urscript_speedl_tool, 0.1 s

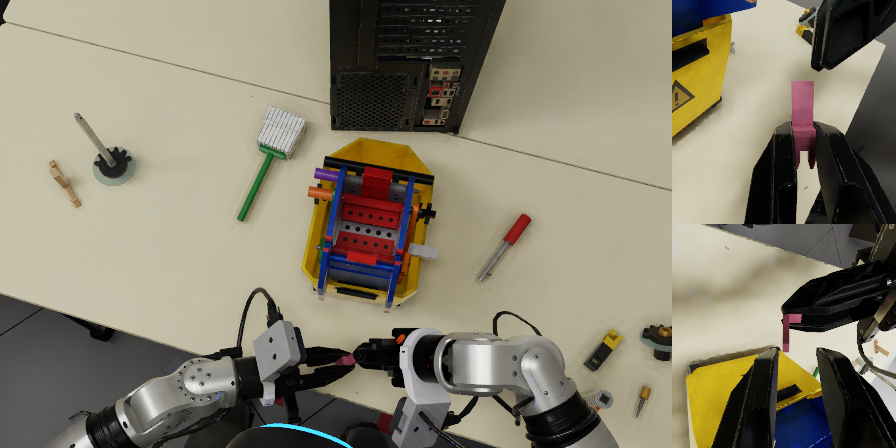R 38 819 122, -58 80 16, -82 -57 -9, 22. L 9 858 118, 95 25 19, 25 -25 -94, 11. Camera 942, 0 95 32, 100 0 0

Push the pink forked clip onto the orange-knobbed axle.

speedl(in_tool([0.001, 0.001, 0.035, 0.00, 0.00, 0.00]), a=5) # right
rq_move(187) # right
speedl(in_tool([0.000, 0.000, 0.000, 0.00, 0.00, 0.00]), a=5) # left
rq_move(255) # left
